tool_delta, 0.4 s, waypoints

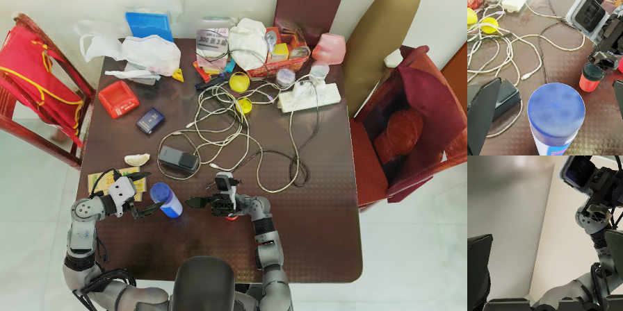R -84 848 185, -66 -74 -13, -75 63 20, 81. L -201 835 220, 80 41 44, 47 3 -88, 80. Camera 1108, 0 94 35, 100 0 0

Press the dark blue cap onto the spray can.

R500500500499500499501 L502500499499499497501
